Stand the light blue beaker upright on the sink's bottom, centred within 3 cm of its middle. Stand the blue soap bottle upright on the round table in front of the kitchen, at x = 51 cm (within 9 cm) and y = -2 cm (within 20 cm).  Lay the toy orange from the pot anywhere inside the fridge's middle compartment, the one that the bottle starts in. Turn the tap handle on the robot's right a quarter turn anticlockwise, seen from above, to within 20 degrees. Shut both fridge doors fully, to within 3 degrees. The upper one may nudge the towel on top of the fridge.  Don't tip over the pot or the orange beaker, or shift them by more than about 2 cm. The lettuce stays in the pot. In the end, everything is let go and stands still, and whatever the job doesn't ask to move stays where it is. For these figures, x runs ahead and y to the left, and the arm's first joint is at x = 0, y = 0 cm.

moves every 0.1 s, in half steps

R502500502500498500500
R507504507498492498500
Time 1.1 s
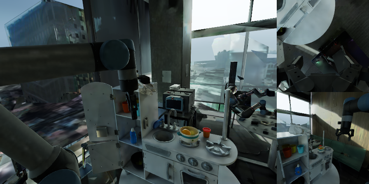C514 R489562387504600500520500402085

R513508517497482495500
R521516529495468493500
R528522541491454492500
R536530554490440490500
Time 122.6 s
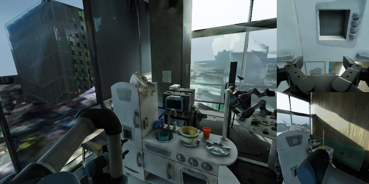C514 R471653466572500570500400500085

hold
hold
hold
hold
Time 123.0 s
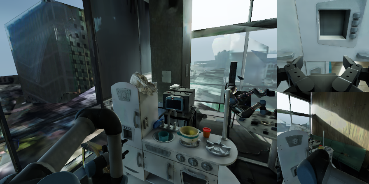C514 R471653466572500570500400501085

hold
hold
hold
hold
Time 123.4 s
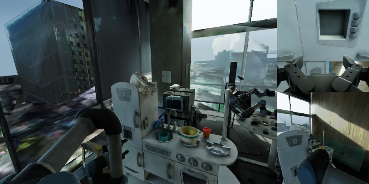C514 R471653466572500570500400501085

hold
hold
hold
hold
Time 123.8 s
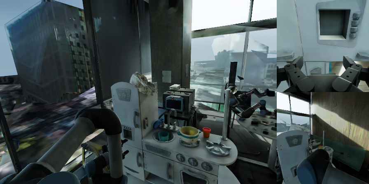C514 R471653466572500570500400501085

done
